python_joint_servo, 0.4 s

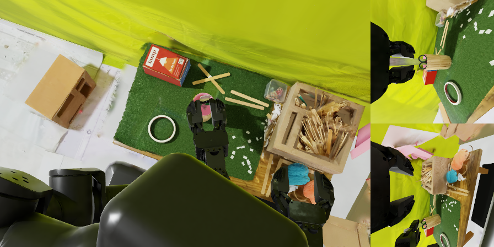R joints 48 -4 -2 -117 -179 -8 -8, 261 -218 205, 80 14 -58, -18 98 0, 67. L joints -6 6 -68 -66 -142 27 -77, 346 59 161, 78 38 -50, -44 90 0, 24. Camera 138 35 1212, 13 5 -99, 34 -94 0
right.servo_j([0.846, -0.073, -0.027, -2.049, -3.129, -0.139, -0.145])
right.gripper.move(0.067)
left.servo_j([-0.110, 0.107, -1.191, -1.146, -2.486, 0.471, -1.341])
left.gripper.move(0.024)

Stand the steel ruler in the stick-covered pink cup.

right.gripper.move(0.068)
left.servo_j([-0.140, 0.099, -1.241, -1.094, -2.454, 0.520, -1.350])
left.gripper.move(0.012)
